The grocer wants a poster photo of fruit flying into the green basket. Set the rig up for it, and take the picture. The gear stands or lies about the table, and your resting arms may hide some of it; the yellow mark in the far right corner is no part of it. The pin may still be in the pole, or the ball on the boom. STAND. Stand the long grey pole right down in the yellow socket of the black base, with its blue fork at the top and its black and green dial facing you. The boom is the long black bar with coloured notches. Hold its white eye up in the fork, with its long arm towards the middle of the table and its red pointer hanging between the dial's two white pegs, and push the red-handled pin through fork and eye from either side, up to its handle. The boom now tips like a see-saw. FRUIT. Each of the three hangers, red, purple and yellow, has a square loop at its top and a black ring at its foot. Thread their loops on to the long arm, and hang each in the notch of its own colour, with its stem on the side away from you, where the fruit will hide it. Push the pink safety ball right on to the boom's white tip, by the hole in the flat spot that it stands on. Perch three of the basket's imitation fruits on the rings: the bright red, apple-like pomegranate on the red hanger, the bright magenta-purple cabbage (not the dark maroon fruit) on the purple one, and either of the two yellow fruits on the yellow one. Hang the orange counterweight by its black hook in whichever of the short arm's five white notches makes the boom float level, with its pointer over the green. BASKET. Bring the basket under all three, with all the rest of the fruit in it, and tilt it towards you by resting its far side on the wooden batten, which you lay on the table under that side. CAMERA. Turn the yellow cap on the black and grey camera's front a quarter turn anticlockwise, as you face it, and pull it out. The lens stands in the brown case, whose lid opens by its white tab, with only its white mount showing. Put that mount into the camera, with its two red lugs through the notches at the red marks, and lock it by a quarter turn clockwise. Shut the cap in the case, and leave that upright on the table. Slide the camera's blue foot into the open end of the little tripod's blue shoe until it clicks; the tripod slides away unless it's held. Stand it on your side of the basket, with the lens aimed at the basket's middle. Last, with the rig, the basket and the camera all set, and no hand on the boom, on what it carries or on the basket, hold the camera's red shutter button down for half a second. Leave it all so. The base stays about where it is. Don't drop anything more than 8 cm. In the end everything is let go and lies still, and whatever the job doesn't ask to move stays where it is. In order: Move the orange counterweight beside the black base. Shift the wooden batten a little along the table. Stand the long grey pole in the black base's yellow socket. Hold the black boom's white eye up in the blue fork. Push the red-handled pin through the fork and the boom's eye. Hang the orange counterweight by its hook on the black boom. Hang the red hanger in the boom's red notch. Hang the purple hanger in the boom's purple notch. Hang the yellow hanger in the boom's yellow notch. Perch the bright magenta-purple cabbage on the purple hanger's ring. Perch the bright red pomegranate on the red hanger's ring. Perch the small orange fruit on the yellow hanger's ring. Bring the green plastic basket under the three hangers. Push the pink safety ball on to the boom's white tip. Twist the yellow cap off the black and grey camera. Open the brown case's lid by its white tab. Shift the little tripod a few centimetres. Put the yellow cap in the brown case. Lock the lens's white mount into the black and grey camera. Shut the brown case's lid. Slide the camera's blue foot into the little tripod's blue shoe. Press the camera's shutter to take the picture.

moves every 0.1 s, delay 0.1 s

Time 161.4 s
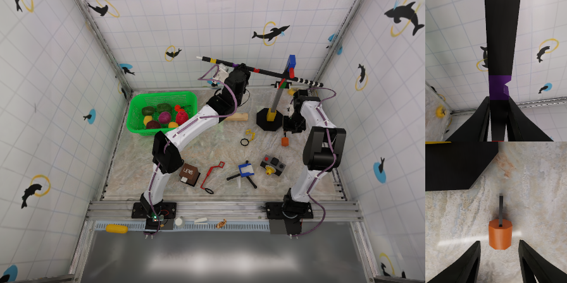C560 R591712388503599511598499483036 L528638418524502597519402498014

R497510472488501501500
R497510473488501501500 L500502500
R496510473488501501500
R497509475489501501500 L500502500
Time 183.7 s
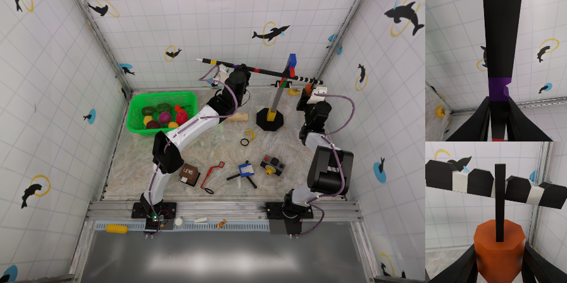C560 R604666413514498599599504486039 L529639418523502597519402498017

R500503500499500500514 L502499499500501499524
R500506500 L508496495501503497500
R500507500497500501500 L513495492501504497500
R500507500 L512495493501504497500
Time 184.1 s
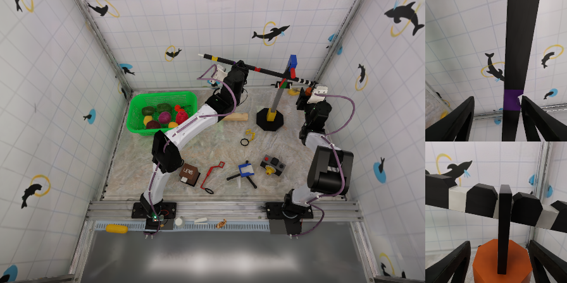C560 R604664413514496599599503486056 L525640420520504598522402500045

R500506499 L510495494501504497500
R500506498 L510495495501504497500
R500506493 L508495494501503497500
R500506487 L506494495501502497500
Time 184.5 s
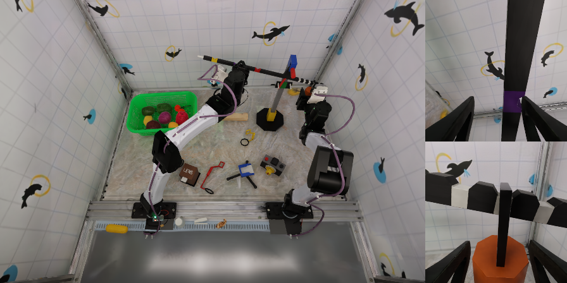C560 R604665413514497599599503486056 L526640419521504598522402499045

R499505477 L503495493501502497500
R498500470 L501495491501501497500
R494497466500499499500 L498495486501501497500
R493498466500497497500 L495496481501501497500
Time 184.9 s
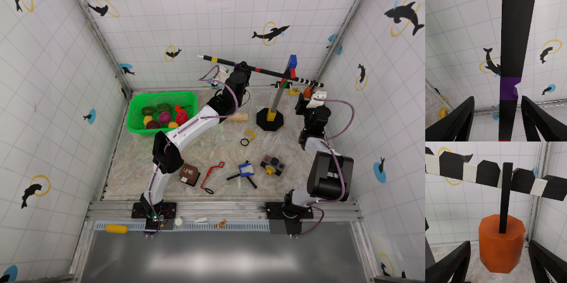C560 R603667407514499599599504486056 L528640418522504597521402499045

R488504469498493494500 L488493474
R483509472496490492500 L482488470502500497500
R474513477494485488500 L471490470501499498500
R467516481493482486500 L462493473501498500500
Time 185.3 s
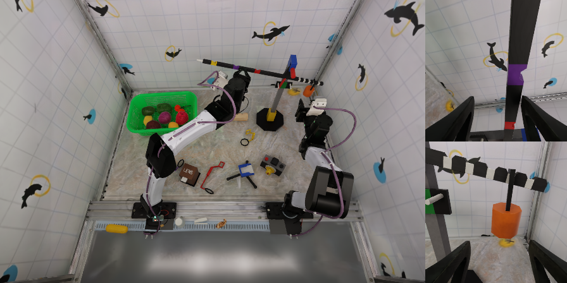C560 R600667397510498599599498490056 L527641410525505597523403500045

R473514487494484488500 L465495482
R474515488494485489500 L462497486501498501500
R473515487494485489500 L459502489501498503500
R471515485494484489500 L453508488499499506500
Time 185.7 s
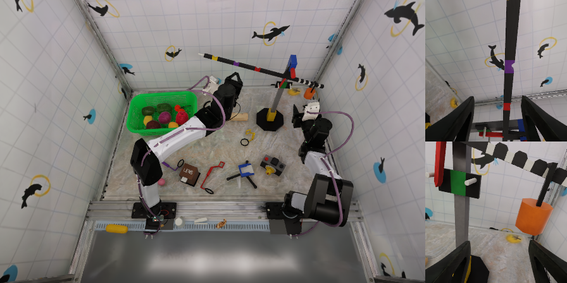C560 R593669394498502600599486502056 L518641402525506597523403500045

R471514485495484488500 L449506490499499506500
R470515486495483488500 L449504489500500506500
R469517486494483489500 L451508487499501507500
R474515488495485492500 L464509491499501507500
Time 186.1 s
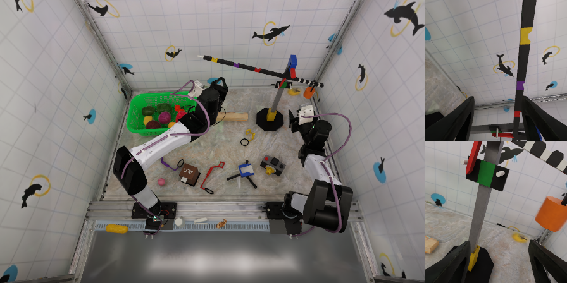C560 R587672391487507599596475514056 L503642398524509597528404502045

R473513487495485492500 L465512491498502508500
R473514486495485491500 L463516490497502509500
R470514485494484490500 L455522487496502511500
R474512487495486492500 L463517490497501509500
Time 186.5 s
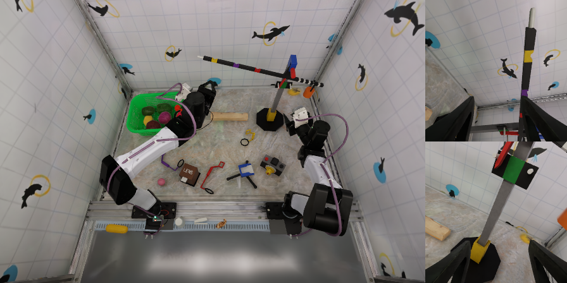C560 R582674389477512597591467525056 L492643395524510596531405502045

R475512487495486492500 L464515489497502509500
R474512486495485491500 L464518488496502510500
R471511485496484490500 L457525487495502512500
R475506487497486492500 L465522489495502510500
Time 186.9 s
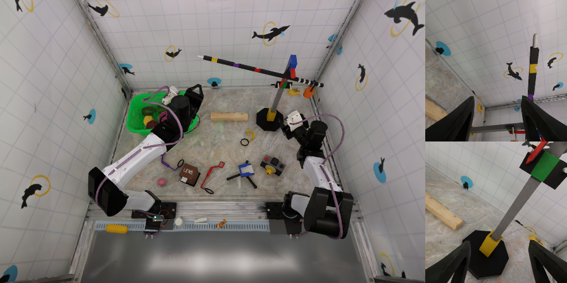C560 R576678386469519593584460536056 L481644391524512596536407503045

R476505487497486492500 L466521488495502510500
R476504486497486492500 L466523487495503510500
R472503485497484491500 L459527485494503511500
R476498488498486493500 L466523488495502509500
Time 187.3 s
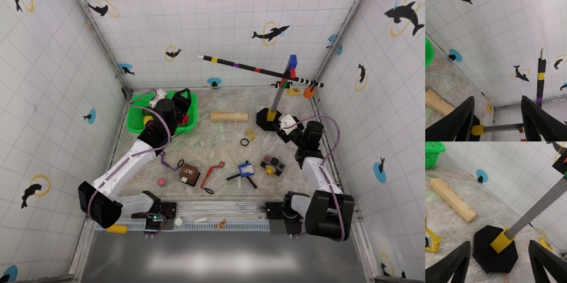C560 R570683383461526588576455547056 L469646388523516596542409504045

R474500487498485491500 L468521487495503509500
R471503485497483489500 L468524486494504510500
R473503485497484491500 L470526488494503510500
R471505483496483489500 L476523489495503508500
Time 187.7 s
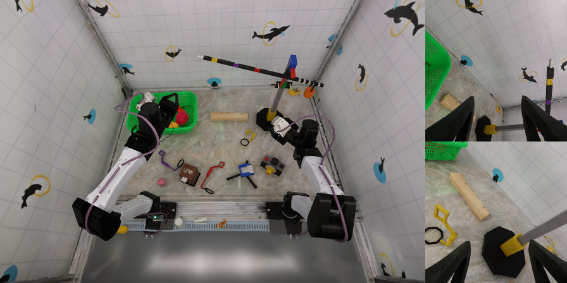C560 R563685381453533582564449557056 L457648385522518596547412506045

R468508481495481487500 L483521490495504507500
R463510479494478485500 L488521494495503506500
R464513478493479484500 L493519496495502505500
R467519479491480483500 L498517497496502504500
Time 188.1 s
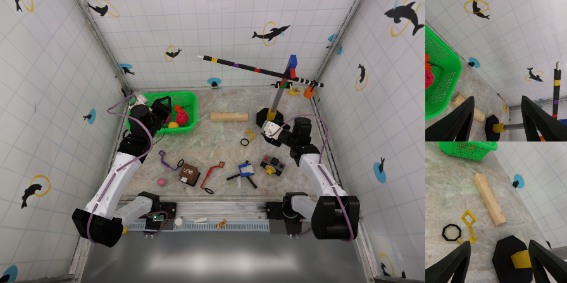C560 R553686376444541572545443568056 L451649382523521595551414507045

R468522478490481482500 L498516497497501503500
R469522478490481482500 L497514498497501503500
R470521478491481482500 L496514498497501503500
R471520478491481482500 L496510498
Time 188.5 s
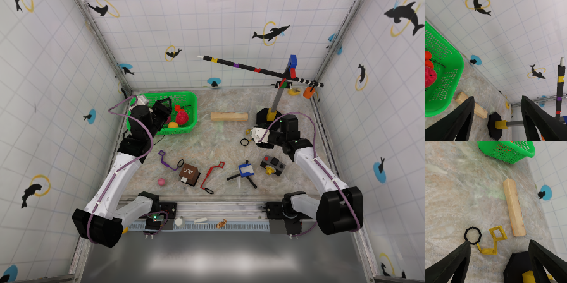C560 R539692371439557554516442580056 L452652382524524594552415508045

R472520478491481482500 L497506499
R472520477491482481500 L499502499
R473520477491482481500
R474520476491482481500
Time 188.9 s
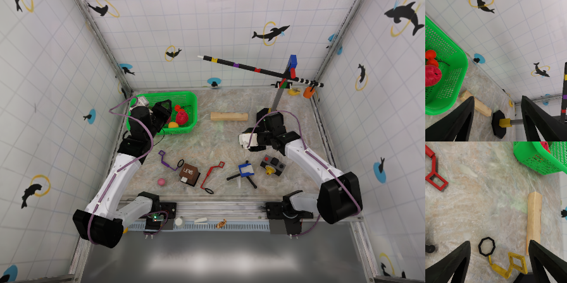C560 R528697365441571538488445583056 L451653382524525594554416508045

R475520477491482481500
R475520476490482481500
R476520475490482480500
R477520475490482480500
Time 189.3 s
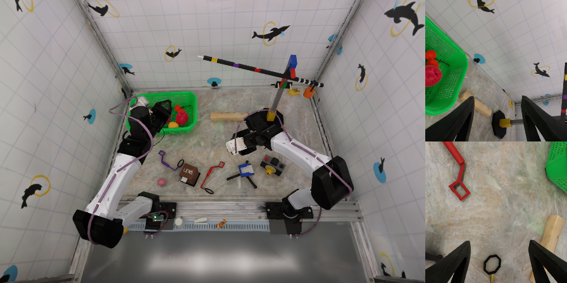C560 R516702361448582523463454580056 L451653382524525594554416508045

R479520474490482479500
R480521473490482479500
R481521473489482478500
R482520472489482478500
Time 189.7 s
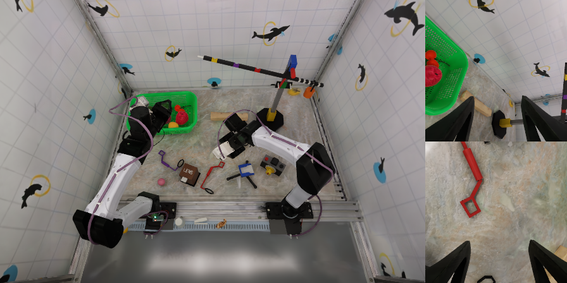C560 R506706356458590512443463573056 L451653382524525594554416508045

R484520472489482477500
R496515476490487482500
R499514476490488483500
R502513477490489483500
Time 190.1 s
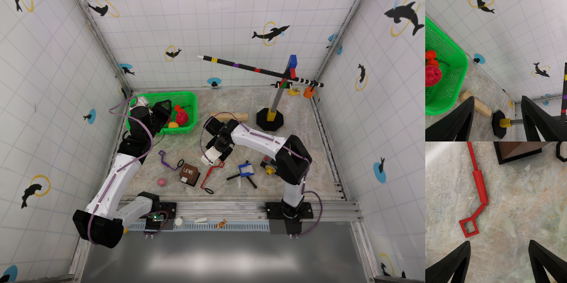C560 R496710352471596503426476563056 L451653382524525594554416508045

R497513478491489483500
R502512478491492485500
R507511479491493485500
R509509482491494486500
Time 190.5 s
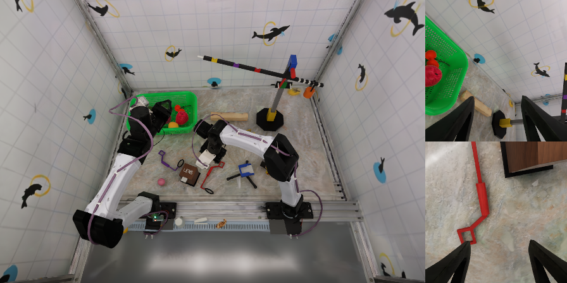C560 R491713349479598498418484555056 L451653382524525594554416508045

R507508483492494487500
R508510481492494487500
R509509481492495487500
R509508483492495488500
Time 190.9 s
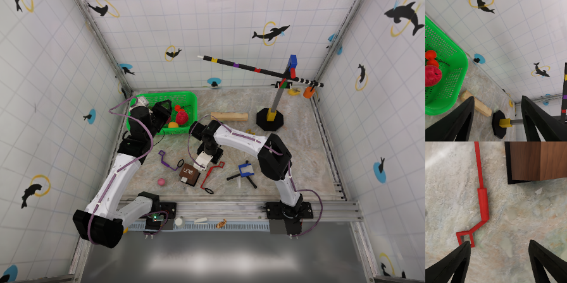C560 R489714348485599496414489551056 L451653382524525594554416508045

R508508484492495488500
R511508484492496488500
R513508484492497489500
R515507485492499490500
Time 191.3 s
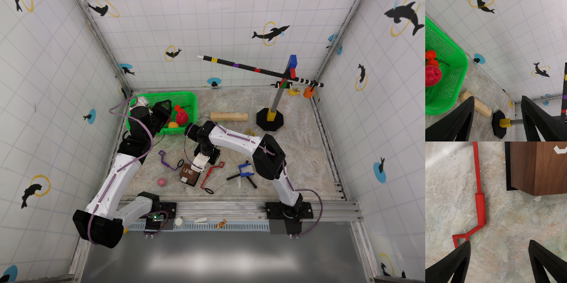C560 R486715347489599495412492547056 L451653382524525594554416508045

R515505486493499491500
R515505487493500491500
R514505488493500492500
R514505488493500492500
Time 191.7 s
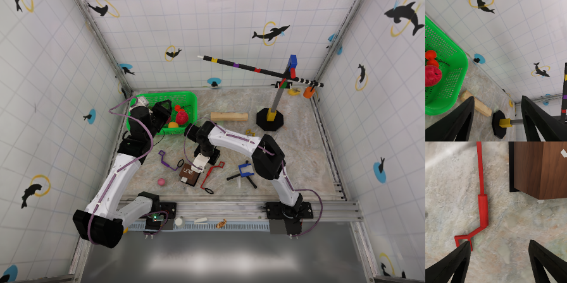C560 R487715346490599494412494546056 L451653382524525594554416508045

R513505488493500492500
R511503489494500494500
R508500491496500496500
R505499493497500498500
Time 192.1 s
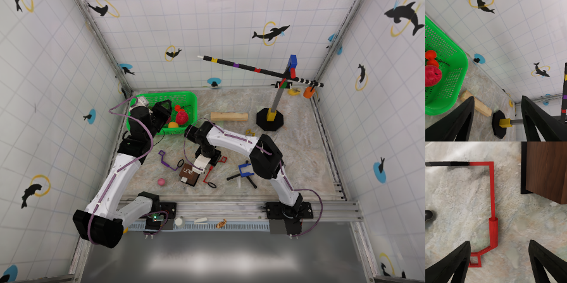C560 R489717345496599490412501547056 L451653382524525594554416508045

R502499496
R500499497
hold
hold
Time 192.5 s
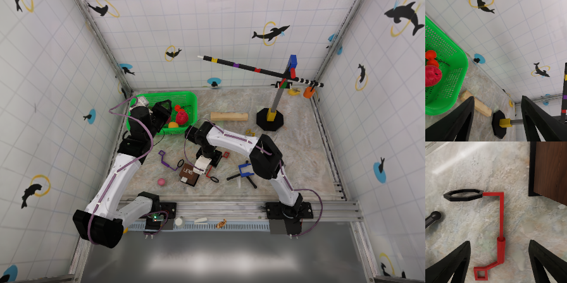C560 R490717343498599488412504546056 L451653382524525594554416508045

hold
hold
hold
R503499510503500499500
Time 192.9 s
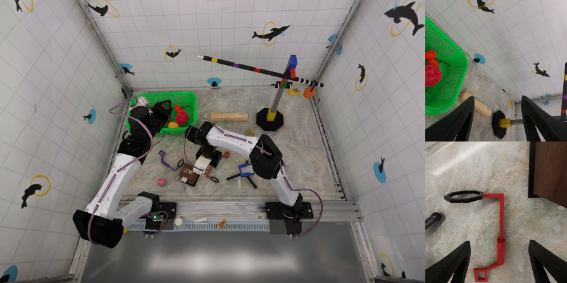C560 R490717343498599488412504546056 L451653382524525594554416508045

R506499517506500498500
R508499522508500497500
R510501524509500496500
R510501525509500496500
R510501524508501496500
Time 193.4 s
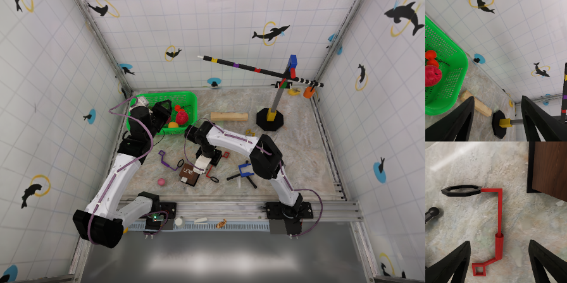C560 R490716345498600491411503545056 L451653382524525594554416508045

R510501524508501497500
R510502523507501497500
R510503523507501496500
R510502523508501496500
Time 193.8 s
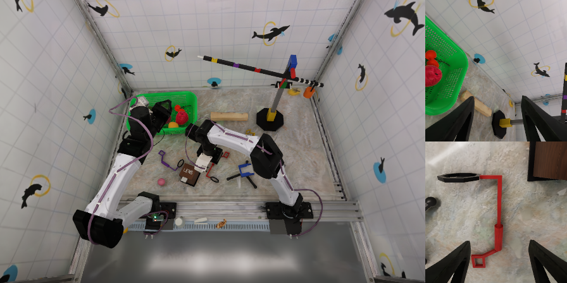C560 R492716348500600494411502545056 L451653382524525594554416508045

R508502521507501497500
R507503518506501497500
R506503516505501498500
R506503515504501498500
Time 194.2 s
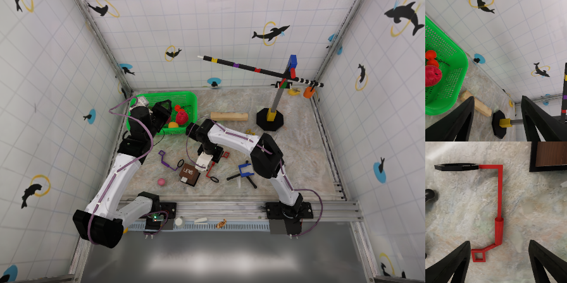C560 R493716350501600497411502545056 L451653382524525594554416509045

R505503514504501498500
R505503514504501498500
R504502512504501499500
R502501508
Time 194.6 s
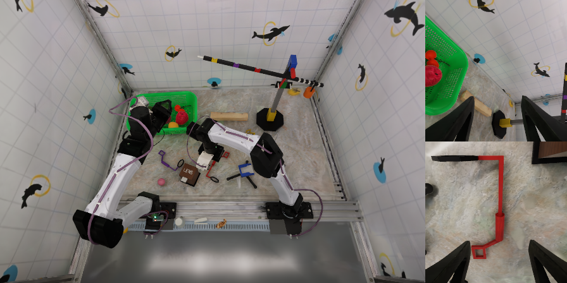C560 R494716352503600499411503546056 L451653382524525594554416509045

R499500505
R498501503
R498500501
hold
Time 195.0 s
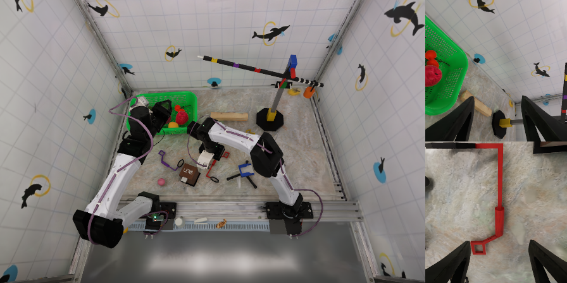C560 R494716353503600501411502546056 L451653382524525594554416509045

hold
hold
hold
hold
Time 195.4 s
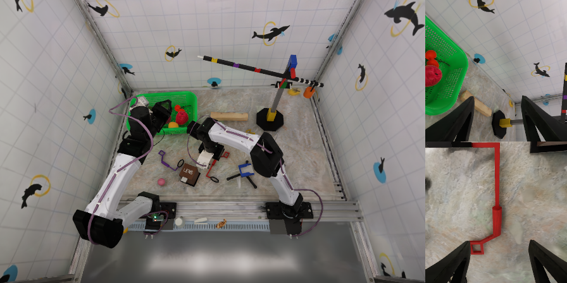C560 R494716354502600501411501546056 L451653382524525594554416509045

R502513499499500499484
R502522499499501499484
R503526499499501499491
R501526500
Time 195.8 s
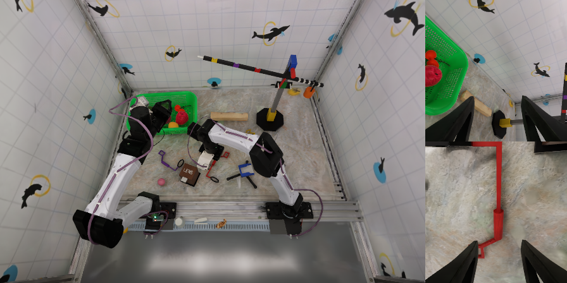C560 R494719353503600501411502546041 L451653382524525594554416509045

R500523501
R500522501
R500519501
R500517501
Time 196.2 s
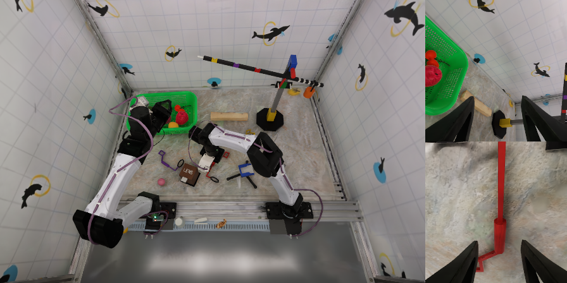C560 R495725353503600501411502546041 L451653382524525594554416509045

R501515501
R502515500
R502514500
R502513499
